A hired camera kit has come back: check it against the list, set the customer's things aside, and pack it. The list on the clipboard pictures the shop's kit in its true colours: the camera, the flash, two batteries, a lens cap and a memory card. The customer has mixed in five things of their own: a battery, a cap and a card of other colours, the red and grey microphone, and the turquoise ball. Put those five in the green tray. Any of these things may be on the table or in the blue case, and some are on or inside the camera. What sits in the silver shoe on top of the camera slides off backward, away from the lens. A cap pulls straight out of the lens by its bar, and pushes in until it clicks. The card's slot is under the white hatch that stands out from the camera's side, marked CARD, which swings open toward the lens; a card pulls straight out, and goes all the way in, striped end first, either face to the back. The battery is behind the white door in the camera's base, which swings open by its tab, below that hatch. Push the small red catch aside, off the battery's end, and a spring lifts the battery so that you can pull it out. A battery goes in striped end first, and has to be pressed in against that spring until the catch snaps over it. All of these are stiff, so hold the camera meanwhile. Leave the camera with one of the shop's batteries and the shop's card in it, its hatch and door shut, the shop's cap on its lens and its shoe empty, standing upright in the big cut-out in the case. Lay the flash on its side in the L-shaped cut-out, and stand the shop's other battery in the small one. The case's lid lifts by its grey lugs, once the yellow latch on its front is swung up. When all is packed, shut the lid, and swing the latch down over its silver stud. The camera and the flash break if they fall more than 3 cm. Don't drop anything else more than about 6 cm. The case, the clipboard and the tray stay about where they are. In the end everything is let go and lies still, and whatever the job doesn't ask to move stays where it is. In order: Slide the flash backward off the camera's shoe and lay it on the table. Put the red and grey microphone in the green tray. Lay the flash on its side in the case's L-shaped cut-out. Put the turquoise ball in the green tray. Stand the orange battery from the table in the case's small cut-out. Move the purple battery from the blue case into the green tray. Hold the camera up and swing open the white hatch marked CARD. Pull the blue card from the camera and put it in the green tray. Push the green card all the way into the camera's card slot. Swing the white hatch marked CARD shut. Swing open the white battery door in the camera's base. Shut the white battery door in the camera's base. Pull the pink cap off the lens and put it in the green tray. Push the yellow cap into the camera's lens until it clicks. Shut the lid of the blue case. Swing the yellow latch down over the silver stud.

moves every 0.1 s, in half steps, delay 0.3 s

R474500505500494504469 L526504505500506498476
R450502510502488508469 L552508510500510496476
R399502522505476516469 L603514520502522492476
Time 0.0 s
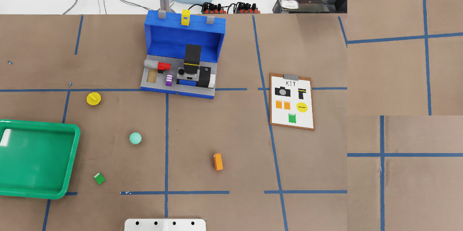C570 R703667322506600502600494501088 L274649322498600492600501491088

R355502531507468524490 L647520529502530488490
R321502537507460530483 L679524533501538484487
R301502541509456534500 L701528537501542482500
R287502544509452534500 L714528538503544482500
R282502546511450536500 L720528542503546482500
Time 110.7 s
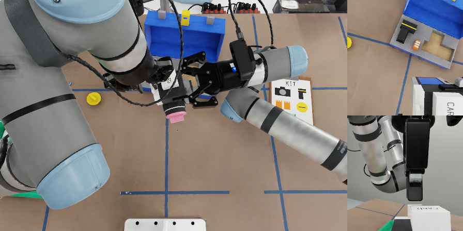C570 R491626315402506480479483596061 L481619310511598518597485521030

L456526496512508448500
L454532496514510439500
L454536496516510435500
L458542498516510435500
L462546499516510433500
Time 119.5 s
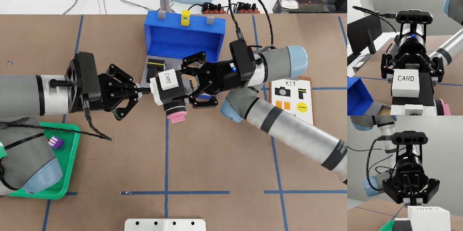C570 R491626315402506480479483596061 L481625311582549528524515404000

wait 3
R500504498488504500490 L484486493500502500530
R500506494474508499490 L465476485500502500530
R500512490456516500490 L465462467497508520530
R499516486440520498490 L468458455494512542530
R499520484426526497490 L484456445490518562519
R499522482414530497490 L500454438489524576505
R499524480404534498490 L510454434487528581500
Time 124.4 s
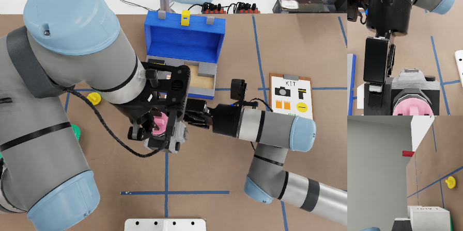C570 R490639306406522528522597499061 L486623291520598498482502402030

hold
L500500500500502500481
L502500500500502500490
L502500500500500500490
L502500500500500500490
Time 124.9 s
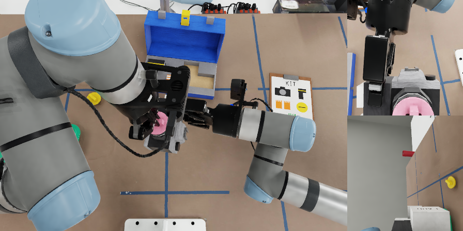C570 R490639306406522528522597499061 L485624291520598498482502402011

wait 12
L498488500
L496478500
L488448500
L482420501
L438442496
L396476490500500502490
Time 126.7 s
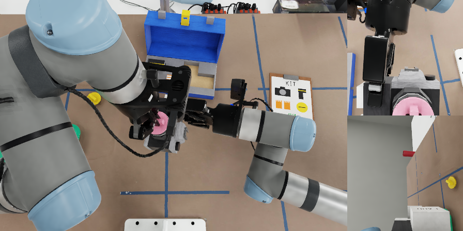C570 R490638306406521528522598500061 L485623291519598498482502402011

L357524485500500504490
L329562480500500506490
L315586479500500508490
L311598477502500508490
L307606475502500508490
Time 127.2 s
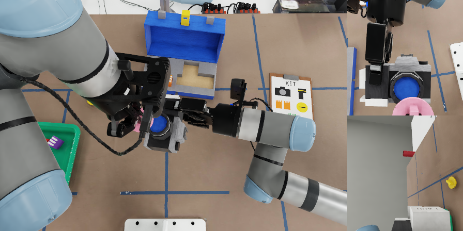C570 R490638306406521528522598500061 L475618290518598498482501402011

L305608475502500508490
L305608475502498506490
L305608475500498506490
L305608475500498506490
L305608475500500508490
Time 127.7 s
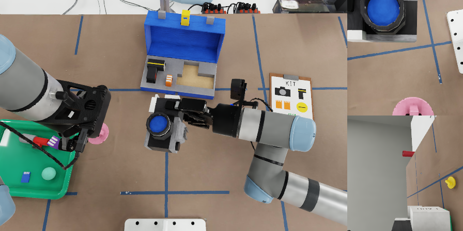C570 R490639306406522528522597499061 L447633287514599498482501402011

L305608473500500508490
L305608473502500508490
L305610473502500508490
L303612473502500508490
L303612473500500508490
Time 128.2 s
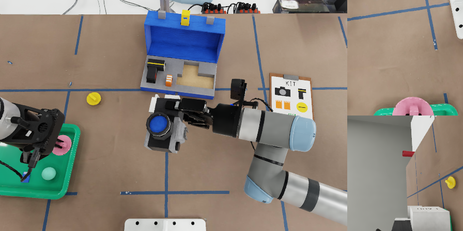C570 R490639306406522528522597499061 L418650283510599499482500402011

L303610473500500508490
L301610473500498508490
L301610473500498508490
L301610473502498508490
L301612473502500508490
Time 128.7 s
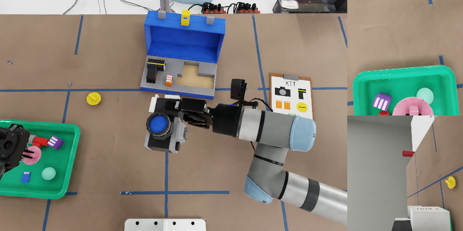C570 R490639306406522528522597499061 L386669279506600499482500402011

L307612475502500506490
L315612475500500506490
L355608479
L395602486
L436590490
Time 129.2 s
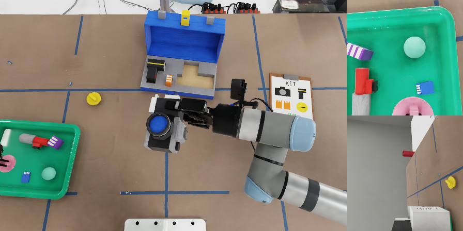C570 R490639306406522528522597499061 L360684276502600500482500402011

L464582493
L484558497
L494538498
L500520500
L502508500
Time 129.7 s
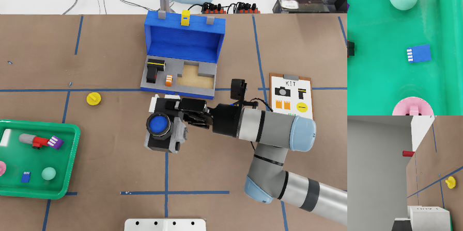C570 R490639306406522528522597499061 L345699274500600500482500402011

hold
hold
hold
hold
L502500502502500500520
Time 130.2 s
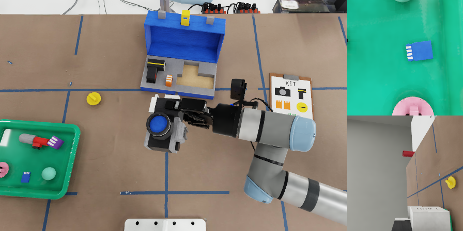C570 R490639306406522528522597499061 L344703273500600500482500402011

L500500502502500500520
L500500500502500500520
L500500500500500500520
L498500500500500500515
hold
hold
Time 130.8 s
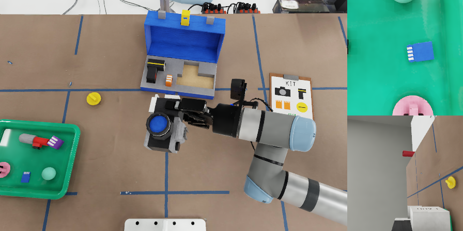C570 R490639306406522528522597499061 L345703274500600500482500402023

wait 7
L500472498
L500442500
L533426529500506500500
L564420560500512500500
L602438596500520500500
L633456625500526500500
L651470644500532500500
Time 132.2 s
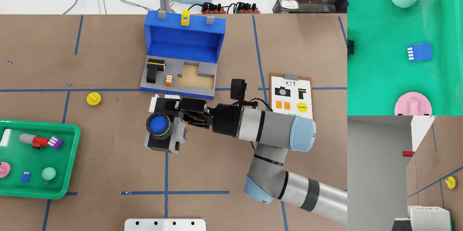C570 R490639306406522528522597499061 L345698275500600500482500402030

L664480656500534500500
L668486660500534500500
L670490662500534500500
L672490664500534500500
L672490664500534500500
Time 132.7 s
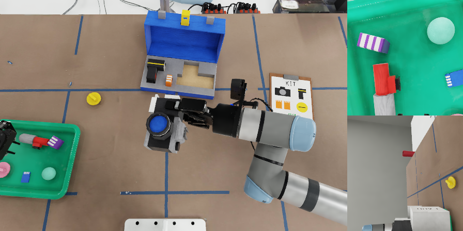C570 R490639306406522528522597499061 L364692293500600500469500405030

L672490664500536500500
L672492664500536500500
L670492662500536500500
L670492660500534500500
L645492637500528500500
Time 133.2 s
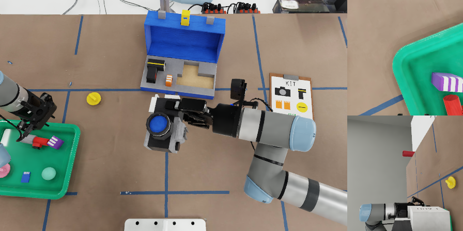C570 R490639306406522528522597499061 L389691317500600500452500412030

L620492614500524500500
L583492577500516500500
L552494546500510500500
L529496525
L515496513
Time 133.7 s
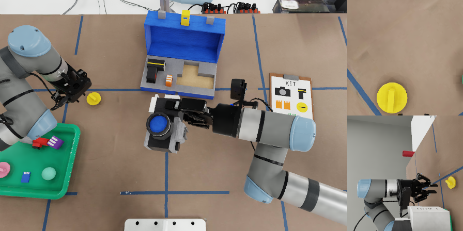C570 R490639306406522528522597499061 L413690340500600500438500422030

L508498506
L506498504
L504498502
L504498502
L504498502
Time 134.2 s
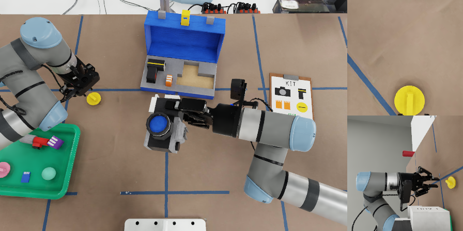C570 R490639306406522528522597499061 L416690343500600500436499423030

L504498502
L504498502
hold
hold
hold
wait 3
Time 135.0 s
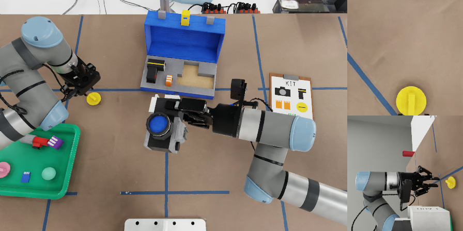C570 R490639306406522528522597499061 L416690343500600500436500423030

L498524498
L498550498
L498572498
L500586496
L500582496
L500574496
L502554498
L502534498
L502520498
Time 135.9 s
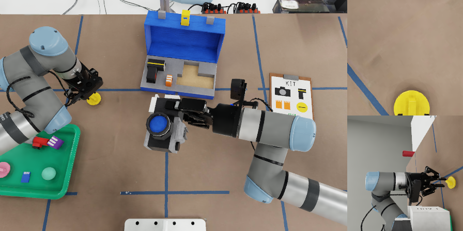C570 R490639306406522528522597499061 L416699343500600500436500423030

L502510498
L504506498
L504504498
L504502498
hold
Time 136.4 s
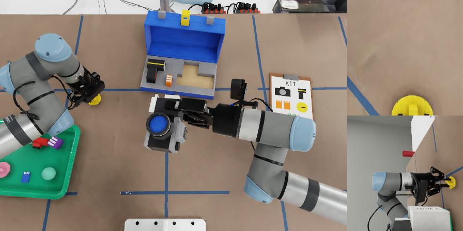C570 R490639306406522528522597499061 L416704343500600500436500423030

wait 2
L502500498500500500470
L500500500500500500470
L500500500500500500470
hold
L500500500500500500480
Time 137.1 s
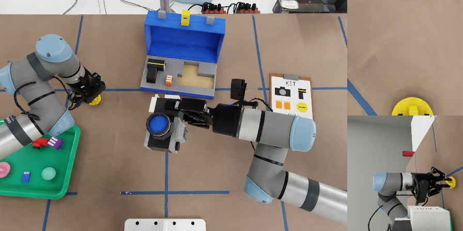C570 R490639306406522528522597499061 L416705343500600500436500423030

L500500500500500500490
L500500500500500500490
L500500500500500500490
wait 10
L498474500
L498448498500498498490
L477408477500488494490
L456376456500478492490
L463352429500472490490
